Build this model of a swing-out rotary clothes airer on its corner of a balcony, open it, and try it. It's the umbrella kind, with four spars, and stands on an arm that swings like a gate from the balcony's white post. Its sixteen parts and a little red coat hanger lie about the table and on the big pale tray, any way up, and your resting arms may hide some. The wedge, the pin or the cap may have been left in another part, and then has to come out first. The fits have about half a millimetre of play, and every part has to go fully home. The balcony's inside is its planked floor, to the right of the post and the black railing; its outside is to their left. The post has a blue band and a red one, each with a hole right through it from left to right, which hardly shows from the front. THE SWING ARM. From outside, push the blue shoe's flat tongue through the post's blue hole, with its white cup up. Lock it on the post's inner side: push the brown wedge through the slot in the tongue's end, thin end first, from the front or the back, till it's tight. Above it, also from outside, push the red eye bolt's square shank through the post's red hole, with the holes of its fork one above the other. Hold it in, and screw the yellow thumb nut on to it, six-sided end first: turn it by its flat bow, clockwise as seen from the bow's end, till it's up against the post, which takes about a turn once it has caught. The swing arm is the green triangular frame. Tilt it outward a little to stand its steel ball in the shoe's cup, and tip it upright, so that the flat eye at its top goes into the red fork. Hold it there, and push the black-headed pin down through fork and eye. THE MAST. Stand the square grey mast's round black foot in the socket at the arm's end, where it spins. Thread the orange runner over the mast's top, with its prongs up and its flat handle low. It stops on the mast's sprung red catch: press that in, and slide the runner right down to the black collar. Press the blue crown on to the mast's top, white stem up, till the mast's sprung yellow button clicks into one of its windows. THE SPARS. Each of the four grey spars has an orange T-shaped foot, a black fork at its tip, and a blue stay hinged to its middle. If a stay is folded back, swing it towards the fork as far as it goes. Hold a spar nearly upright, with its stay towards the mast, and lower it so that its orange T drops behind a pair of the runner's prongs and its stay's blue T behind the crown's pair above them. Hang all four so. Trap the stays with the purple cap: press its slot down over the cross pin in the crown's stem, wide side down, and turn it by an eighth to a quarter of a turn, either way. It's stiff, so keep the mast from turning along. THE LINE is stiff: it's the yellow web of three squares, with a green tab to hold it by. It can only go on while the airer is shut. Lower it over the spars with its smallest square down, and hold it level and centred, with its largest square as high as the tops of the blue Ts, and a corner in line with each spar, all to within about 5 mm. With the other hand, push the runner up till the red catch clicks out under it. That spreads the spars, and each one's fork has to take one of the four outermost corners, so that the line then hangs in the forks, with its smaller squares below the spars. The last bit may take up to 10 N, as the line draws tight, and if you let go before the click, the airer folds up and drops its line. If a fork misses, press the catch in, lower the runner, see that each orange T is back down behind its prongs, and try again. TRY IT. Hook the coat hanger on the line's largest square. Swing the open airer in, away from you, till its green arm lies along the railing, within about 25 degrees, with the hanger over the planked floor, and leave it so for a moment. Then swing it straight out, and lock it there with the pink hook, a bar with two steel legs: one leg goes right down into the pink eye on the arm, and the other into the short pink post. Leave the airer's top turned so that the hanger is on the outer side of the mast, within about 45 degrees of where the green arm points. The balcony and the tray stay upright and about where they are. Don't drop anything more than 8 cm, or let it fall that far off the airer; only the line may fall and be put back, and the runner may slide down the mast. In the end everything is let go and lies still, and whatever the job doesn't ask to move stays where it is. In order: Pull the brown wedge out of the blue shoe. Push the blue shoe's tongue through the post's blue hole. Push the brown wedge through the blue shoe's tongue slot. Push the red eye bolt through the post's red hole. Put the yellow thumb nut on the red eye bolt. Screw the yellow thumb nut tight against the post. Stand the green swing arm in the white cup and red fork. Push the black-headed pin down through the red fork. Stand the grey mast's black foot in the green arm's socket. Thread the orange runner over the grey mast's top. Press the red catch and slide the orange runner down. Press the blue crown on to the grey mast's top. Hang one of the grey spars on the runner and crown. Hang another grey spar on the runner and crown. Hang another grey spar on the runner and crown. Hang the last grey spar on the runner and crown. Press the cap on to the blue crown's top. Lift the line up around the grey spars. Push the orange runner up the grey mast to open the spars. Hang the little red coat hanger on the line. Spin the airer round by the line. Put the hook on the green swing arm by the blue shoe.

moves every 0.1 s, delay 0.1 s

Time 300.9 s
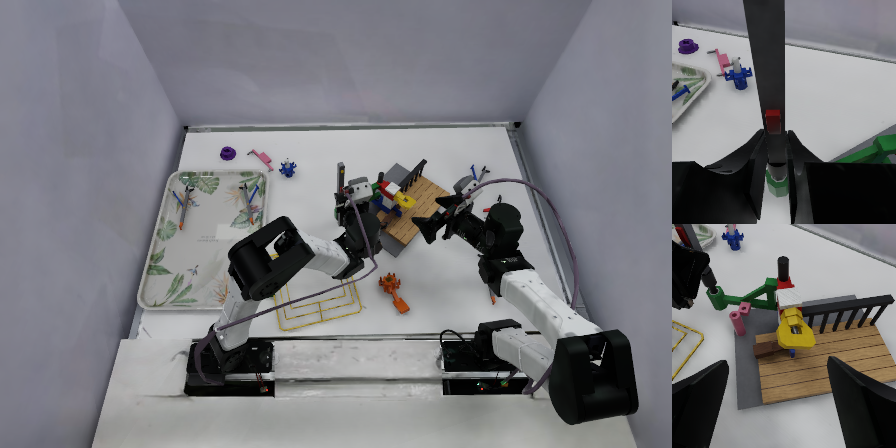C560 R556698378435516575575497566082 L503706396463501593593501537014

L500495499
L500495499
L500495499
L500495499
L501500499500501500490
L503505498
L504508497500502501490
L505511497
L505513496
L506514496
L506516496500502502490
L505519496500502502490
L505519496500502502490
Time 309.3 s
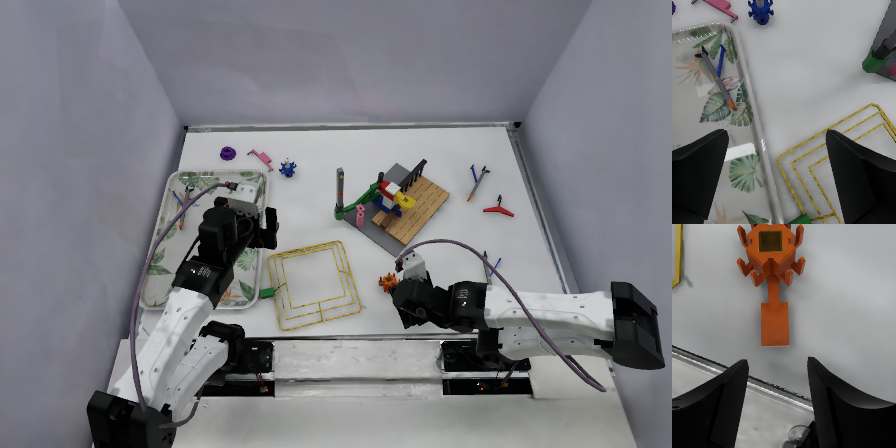C560 R547730326475583550588498548049 L456697370521541589597500477082

hold
hold
hold
hold
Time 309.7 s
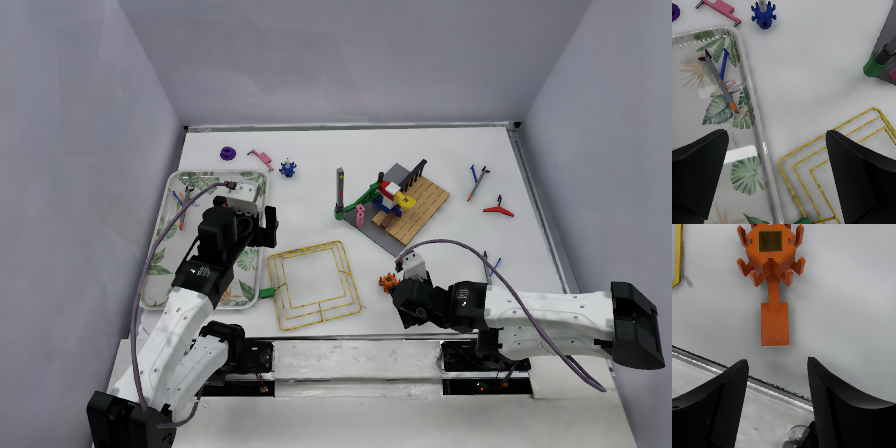C560 R547730326475583550588498548049 L456696370520540589598500478082

R497509504
R495517508
R495518507
R497523505
R499524503
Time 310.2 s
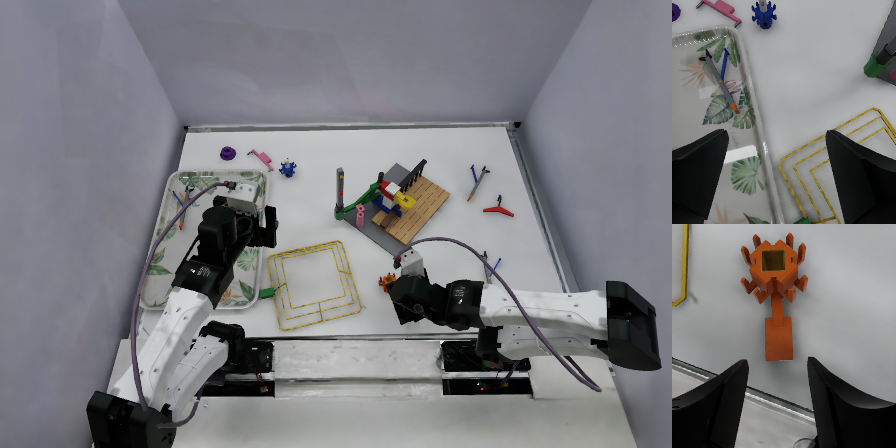C560 R544732328474581552589499546049 L456696370520540589598501478082

R498522503
R499520503
R500518502
R501517501
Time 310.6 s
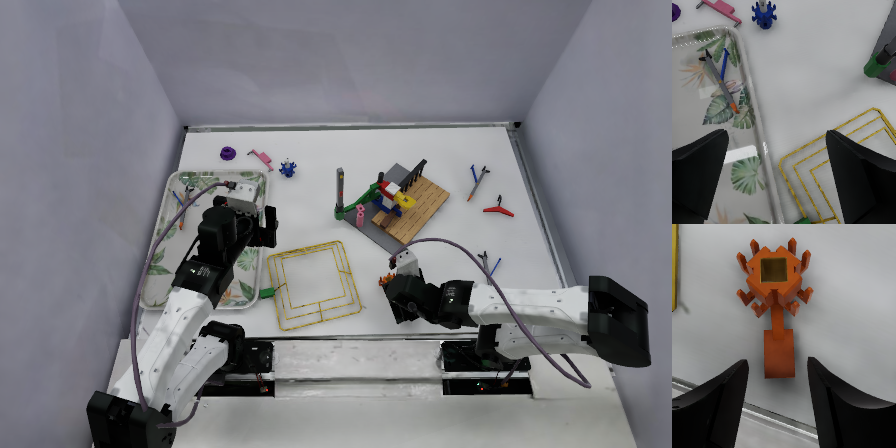C560 R543736330474582552589498546049 L456696370520540589598501478082

R502517501
R502518500
R503517499
R504515498
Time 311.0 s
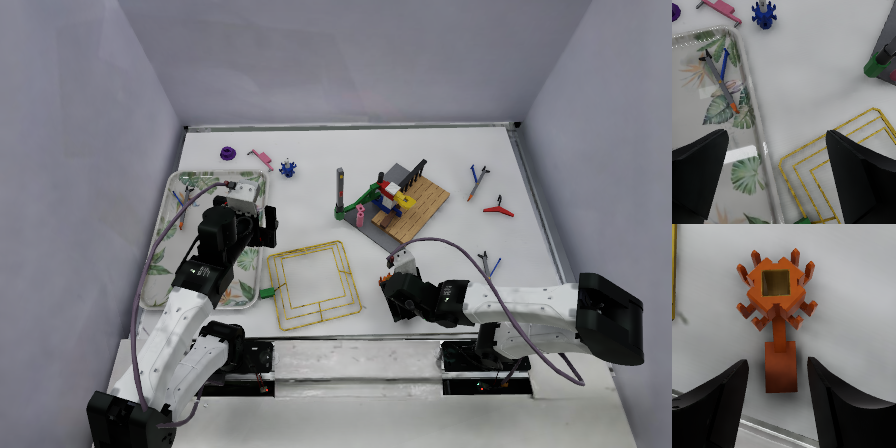C560 R542738332474581552589499546049 L456696370520540589598501478082

R504512497
R505511496
R506511495
R507511495498499498500
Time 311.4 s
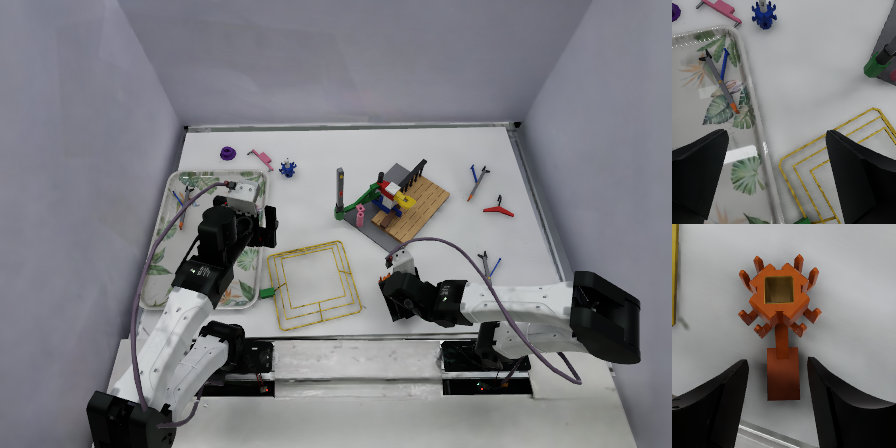C560 R541739332473581552588499547049 L456696370520540589598501478082

R508511494498498497500
R507510495499499497500
R504505497
R501502499
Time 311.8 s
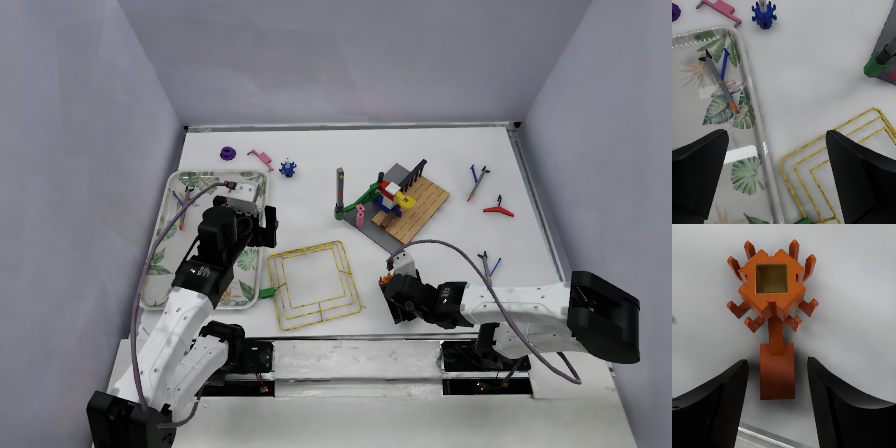C560 R543741331474582551588498547049 L456696370520540589598501478082

hold
hold
R500500500500500500460
R500500500500500500460
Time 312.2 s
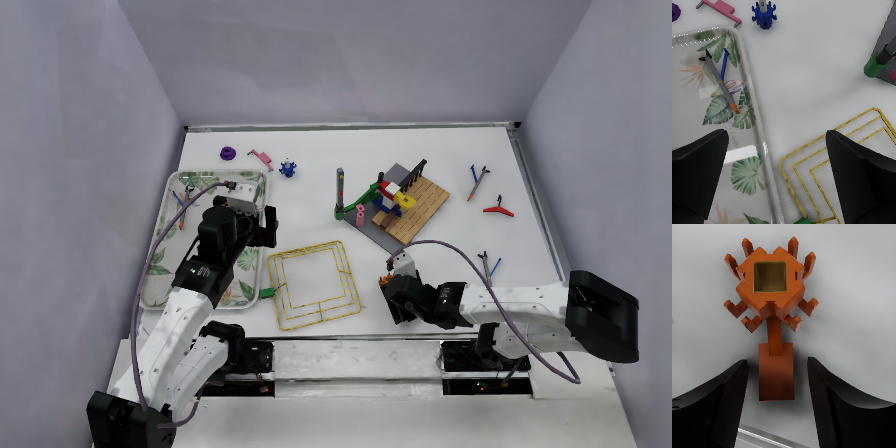C560 R543742331475582551588498547044 L456696370520540589598501478082

R500500500500500500463
R500500500500500500475
R500500500500500500475
R500500500500500500475
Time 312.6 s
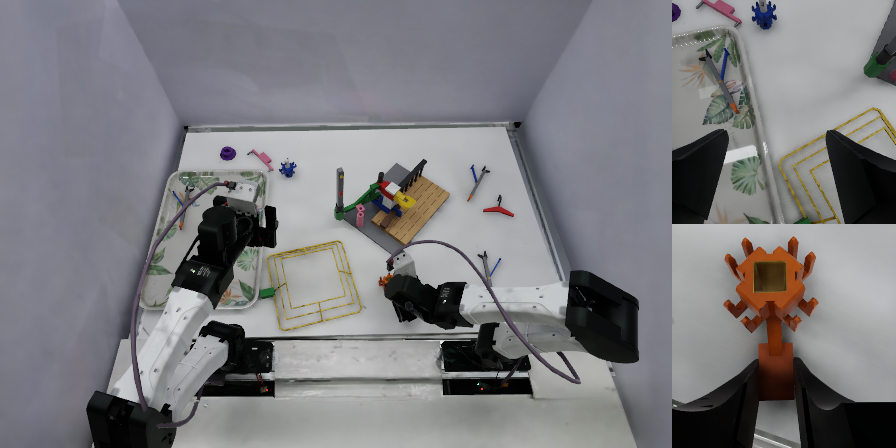C560 R543742331475582551588498547026 L456696370520540589598501478082

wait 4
R497482501501500502490
R494465501501500503490
R489450506502500503490
R481439512503500504490
R476439519504500503490
R478444523504501501490
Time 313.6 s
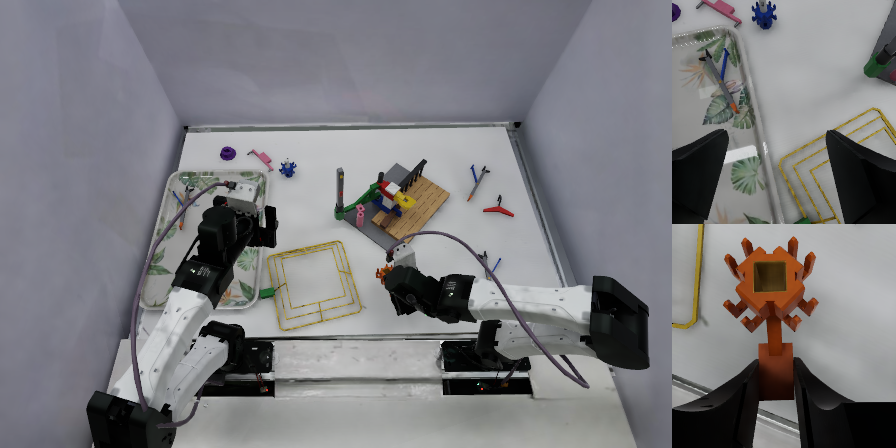C560 R539729333470580553588501548026 L456696370520540589598501478082

R478446527505501500490
R477445531507502500490
R476445533508502502490
R475444536509502502490
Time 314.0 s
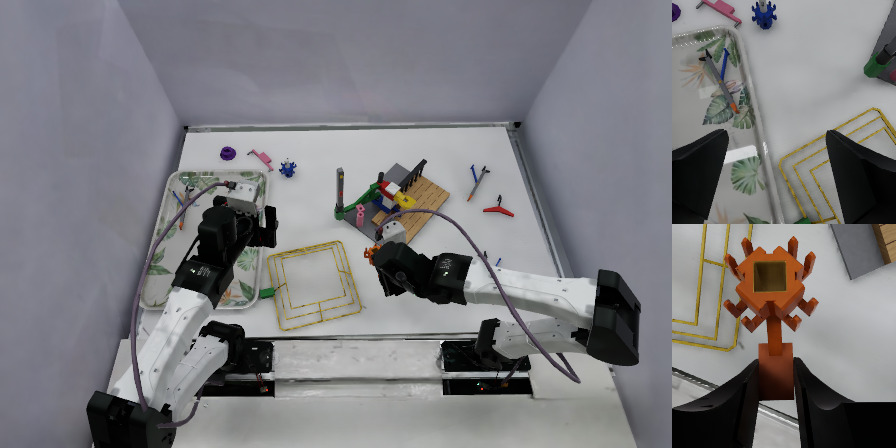C560 R530715340468577556588502547026 L456696370520540589598501478082

R475445540510503503490
R474446543511504503490
R475446545512504503490
R476446547513504503490
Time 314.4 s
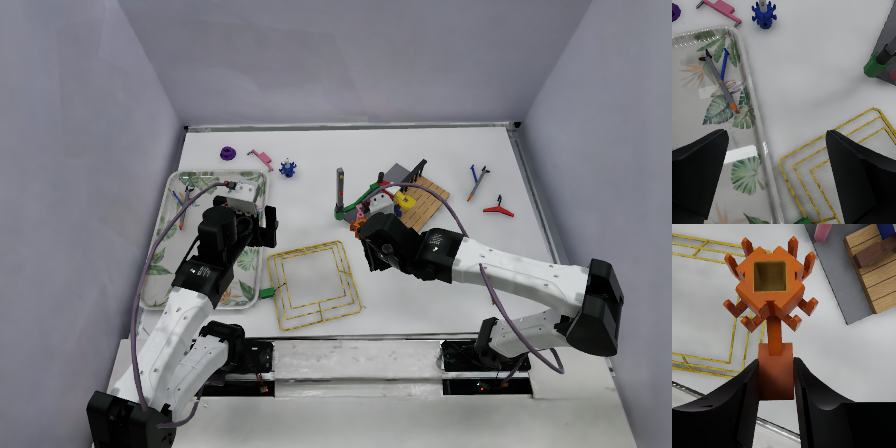C560 R521701351467571562589502546026 L456696370520540589598501478082

R478445549513504503490
R479445550514505504490
R481444551514505504490
R483444551514505504490
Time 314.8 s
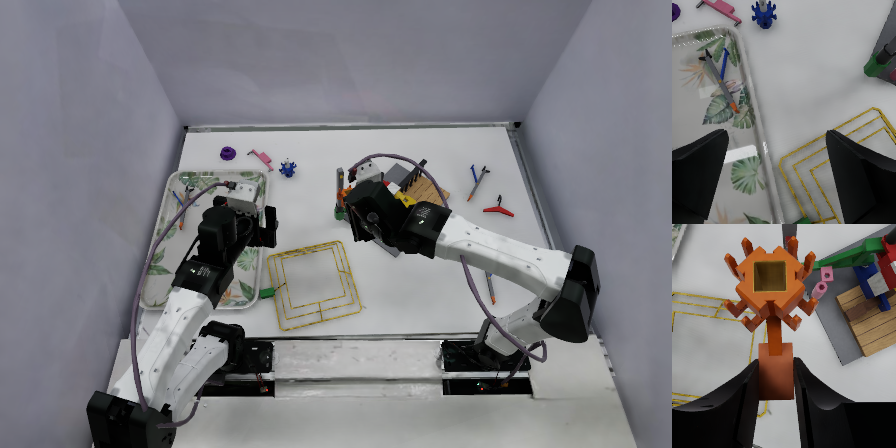C560 R513689365467564569590500543026 L456696370520540589598501478082

R486451548514505504490
R489460542513505504490
R492469534511504503490
R493473526509503504490
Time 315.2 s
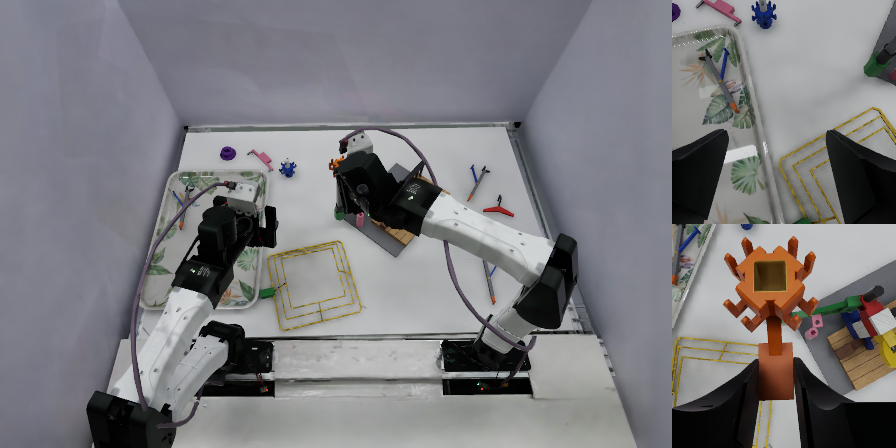C560 R508680377469557576592497540026 L456696370520540589598501478082

R495479519508503504490
R497483513507503505490
R498487510507502505490
R498491509506502504490
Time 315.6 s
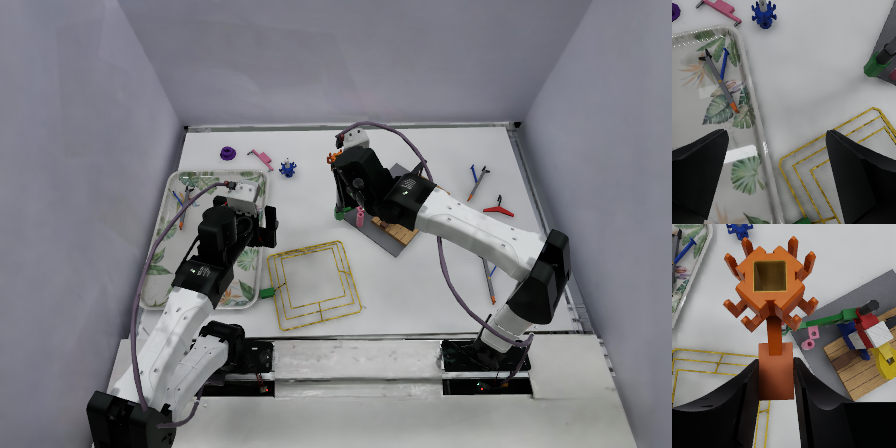C560 R507680380470555578592496539026 L456696370520540589598501478082

R500496507505502503490
R500495507504502503490
R500495507505502504490
R500494507505502504490
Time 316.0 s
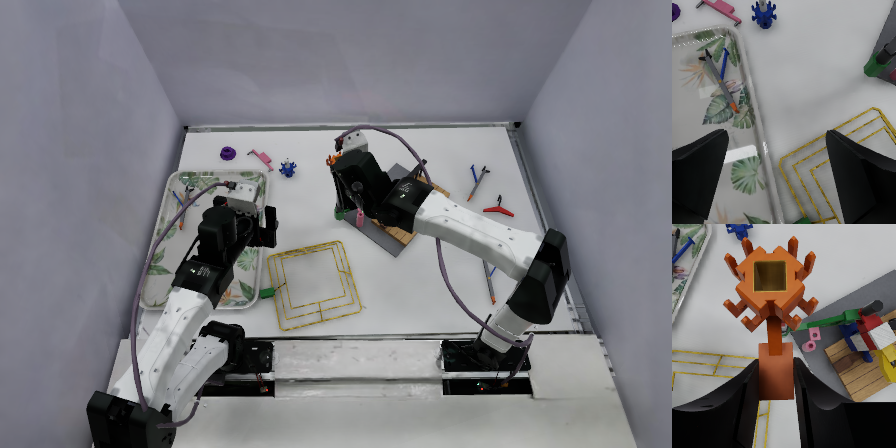C560 R507683381470555578592495539026 L456696370520540589598501478082

R500492507505502504490
R502490505503502503490
R503490504503502502490
R503490503503502502490
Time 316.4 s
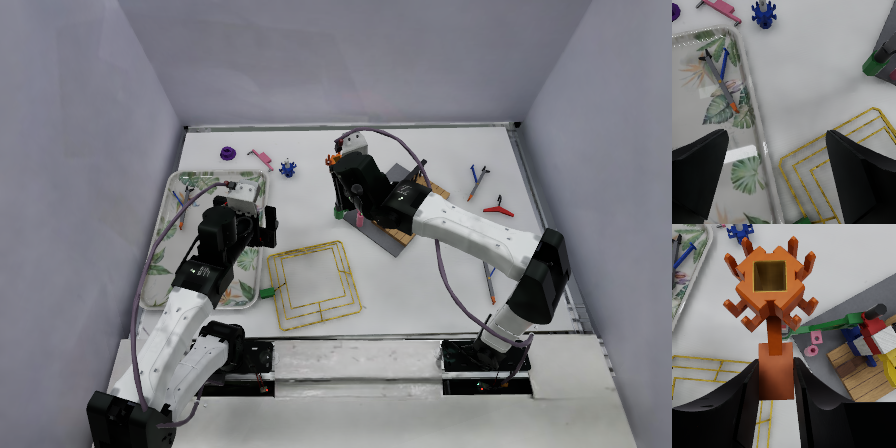C560 R506683382469553579592496539026 L456696370520540589598501478082

R503490503503502502490
R503490503503502502490
R503490503502501502490
R502490503502501502490
R502490502502501502490
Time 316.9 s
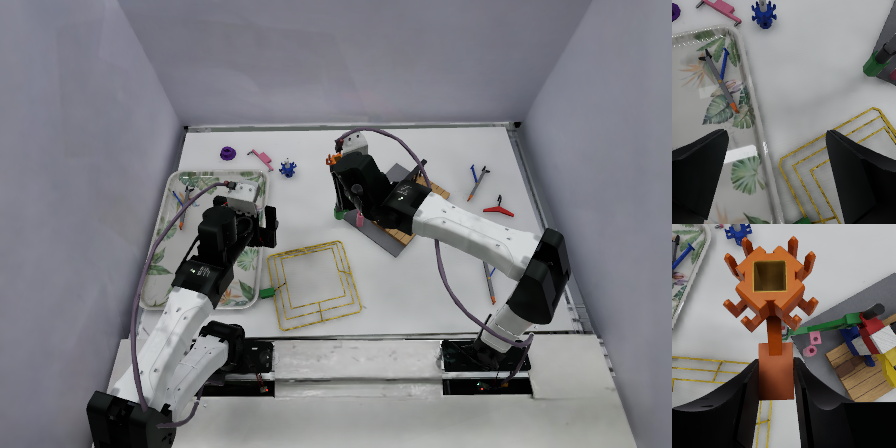C560 R507683382470553579592496538026 L456696370520540589598501478082

R501491501502500502490
R500491501502500502490
R499492501
R499495501
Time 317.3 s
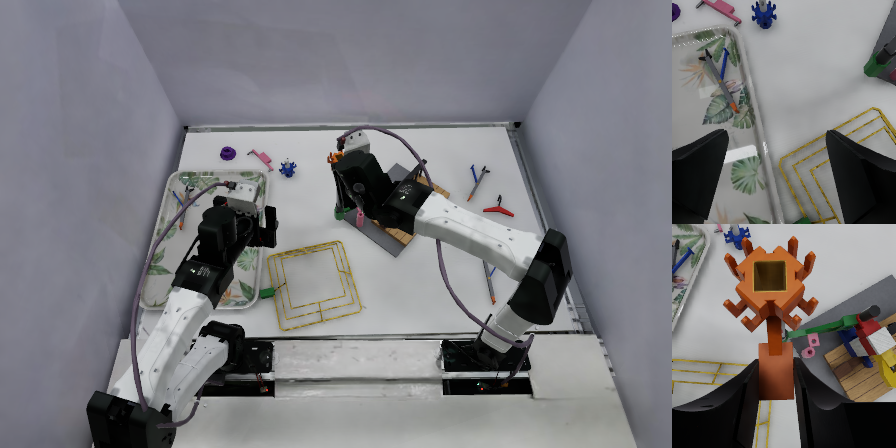C560 R507682382470552580593496537026 L456696370520540589598501478082

R499498501
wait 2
R499501501
R499503501
R499505502
R500507502
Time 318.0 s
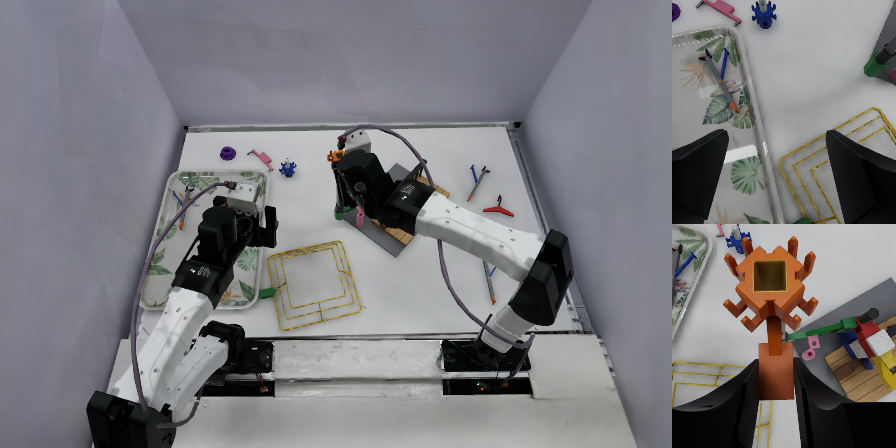C560 R507681383469551581593497537026 L456696370520540589598501478082

R500508501
R501509500
R501509499
R501509498
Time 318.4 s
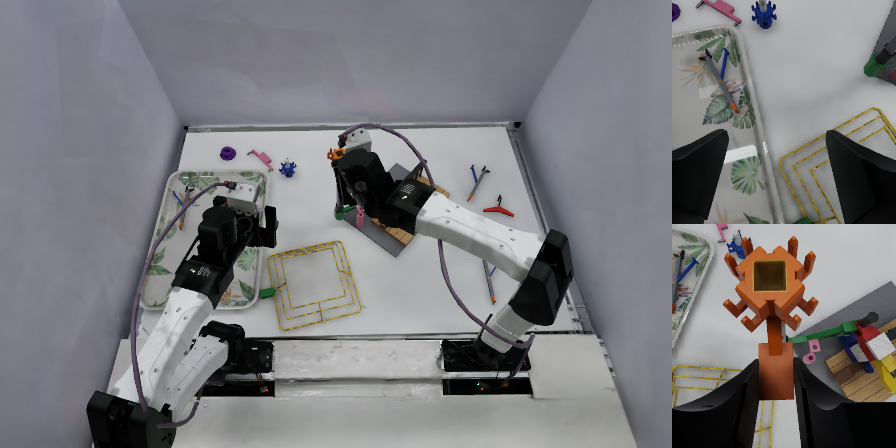C560 R507680383469550581593498537026 L456696370520540589598501478082

R501509498
R501509498
R500505499
R499503499
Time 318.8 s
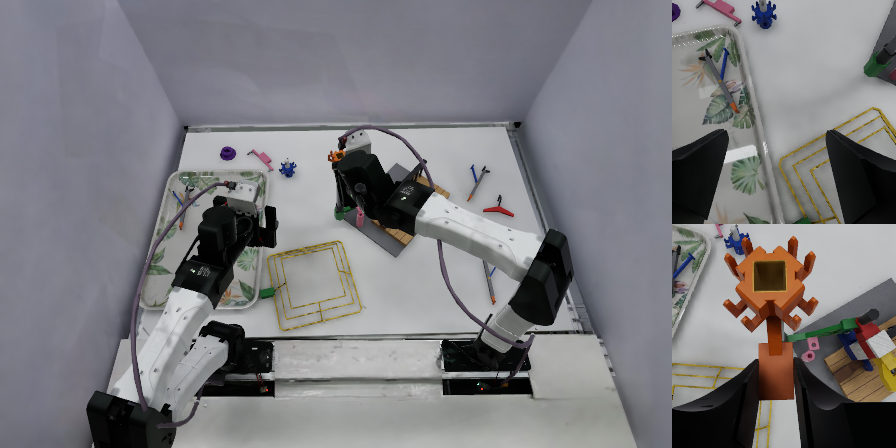C560 R507682383470551581593497537026 L456696370520540589598501478082

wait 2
R499502500
R499503500
R498504500
R499504500
R499504500
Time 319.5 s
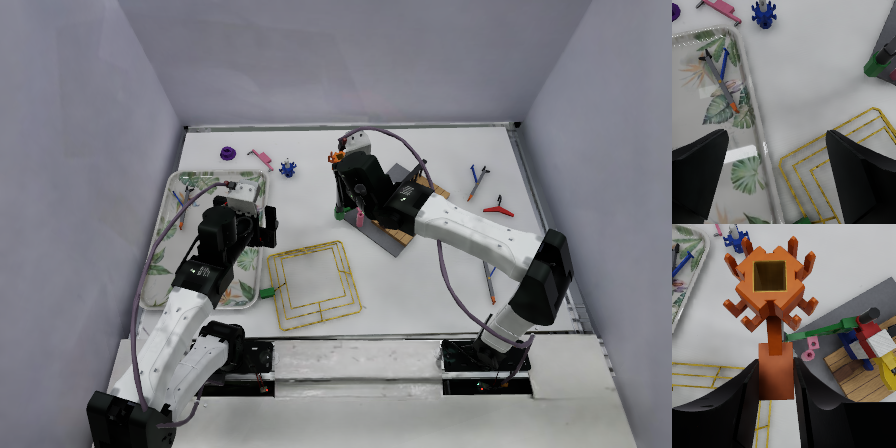C560 R507683383470551581593497537026 L456696370520540589598501478082

R499504500
R499504500
R499504500
R499505500
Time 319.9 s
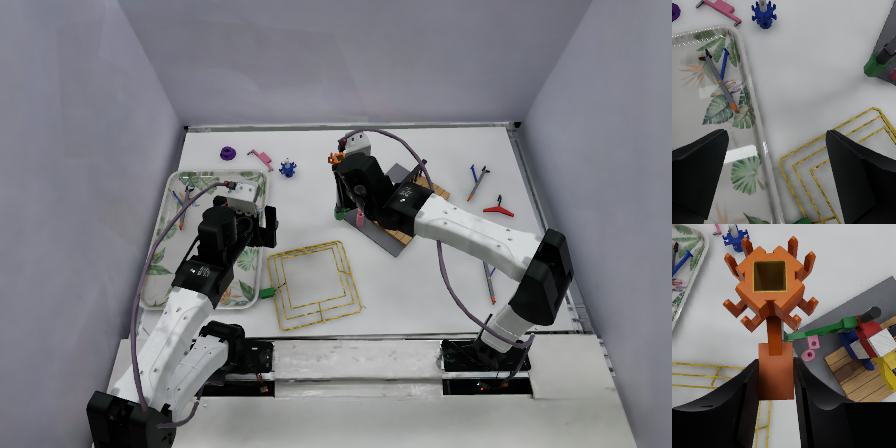C560 R507684383470551581593496537026 L456696370520540589598501478082

R499506500
R499507500
R498507500
R498505500
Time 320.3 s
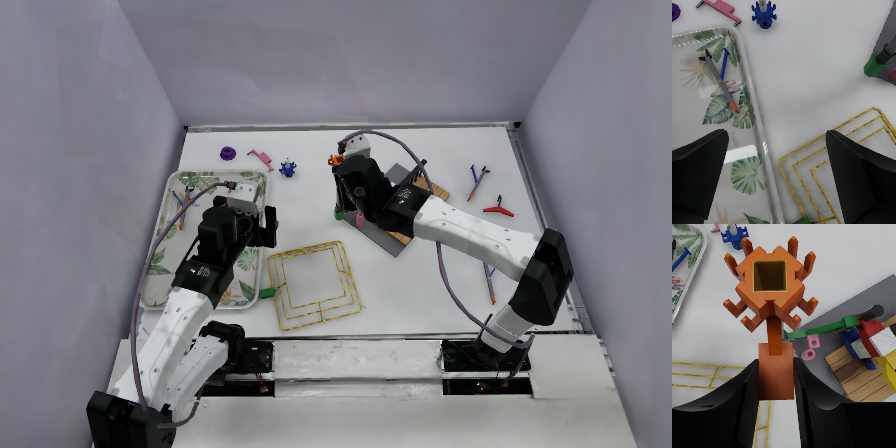C560 R508686383470551581593496537026 L456696370520540589598501478082

R498502500
R498501500
hold
R499502500
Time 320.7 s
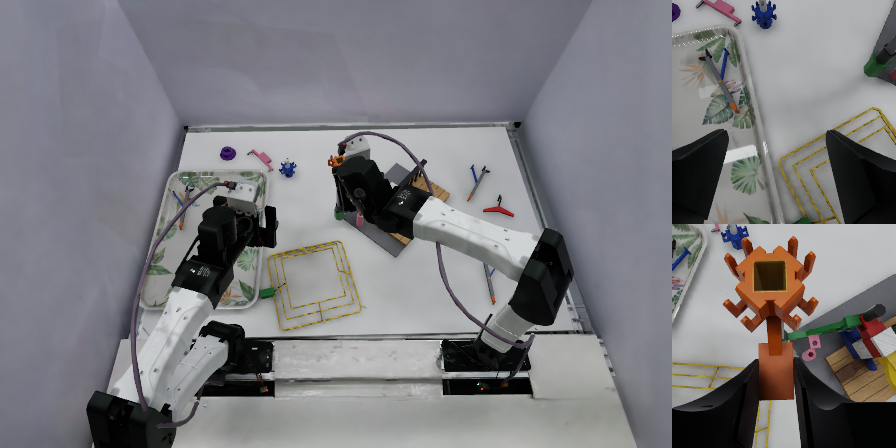C560 R507686383470551581593497537026 L456696370520540589598501478082

R499502499
R499502500
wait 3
R499507500
R499513501
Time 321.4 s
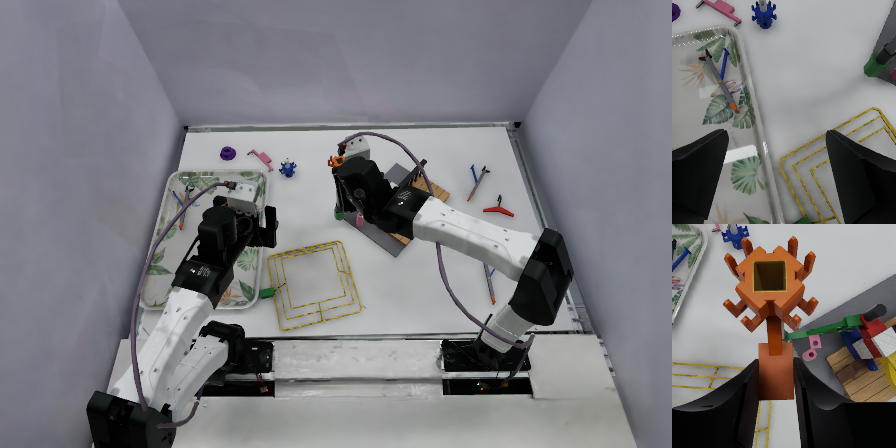C560 R507686383470551581593497537026 L456696370520540589598501478082

R499519501
R499519501
R499515501
R500516501
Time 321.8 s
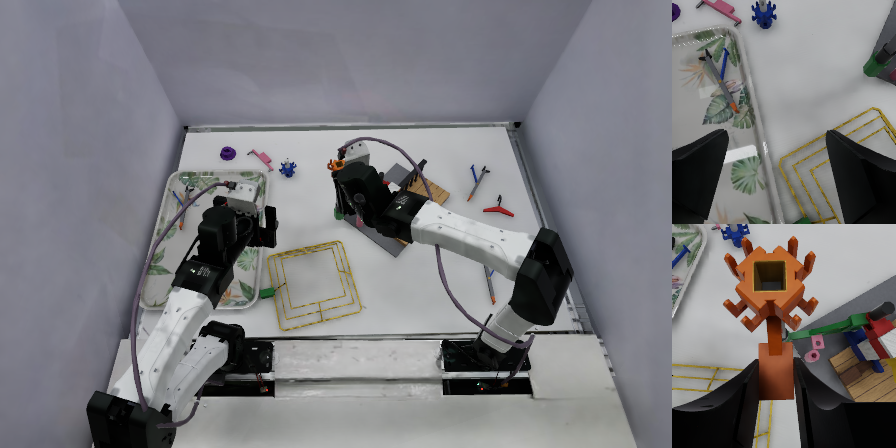C560 R507690383469550581593497537026 L456696370520540589598501478082

R500514501
R500515501
R501517501
R501519499497499498490
